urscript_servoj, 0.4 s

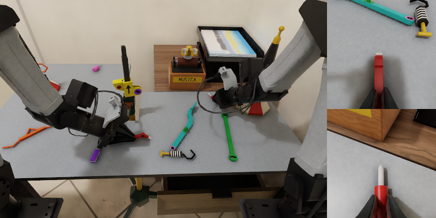R joints 4 110 41 26 -17 -15, 423 -230 6, 68 35 -64, 45 -89 -1, 12. L joints -24 104 25 28 48 42, 228 70 4, 8 -85 -52, -100 -9 0, 7. Camera -166 -14 465, 75 -2 -66, -1 -100 3
servoj([0.0663, 1.9129, 0.7179, 0.4540, -0.3043, -0.2654]) # right
rq_move(224) # right
servoj([-0.4265, 1.8105, 0.4342, 0.4905, 0.8418, 0.7397]) # left
rq_move(236) # left

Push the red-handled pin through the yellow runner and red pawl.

servoj([0.0663, 1.9150, 0.7167, 0.4584, -0.3045, -0.2654]) # right
rq_move(255) # right
servoj([-0.4268, 1.8133, 0.4302, 0.5128, 0.8418, 0.7386]) # left
rq_move(255) # left
